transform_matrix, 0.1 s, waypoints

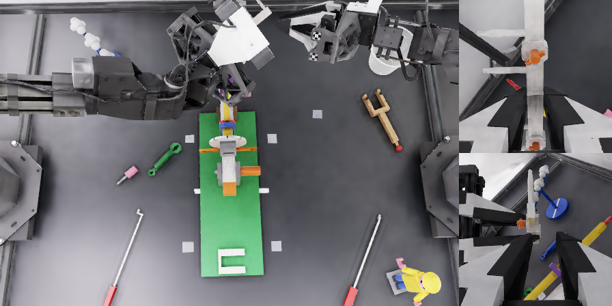R 217 -90 247, 34 92 -20, 72 -39 -57, 19. L 210 -2 207, 74 -38 -56, -65 -62 -44, 12. Camera -156 -7 800, 29 1 -96, -1 -100 -1
right matrix: 0.600 0.725 0.339 0.217 -0.045 -0.393 0.919 -0.090 0.799 -0.566 -0.203 0.247; gripper: 0.019
left matrix: 0.178 -0.651 0.738 0.210 -0.690 -0.617 -0.378 -0.002 0.702 -0.442 -0.559 0.207; gripper: 0.012

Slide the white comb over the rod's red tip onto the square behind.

right matrix: 0.587 0.737 0.334 0.220 -0.051 -0.378 0.924 -0.069 0.808 -0.559 -0.184 0.250; gripper: 0.020
left matrix: 0.181 -0.651 0.737 0.210 -0.690 -0.618 -0.377 -0.002 0.701 -0.441 -0.561 0.207; gripper: 0.000
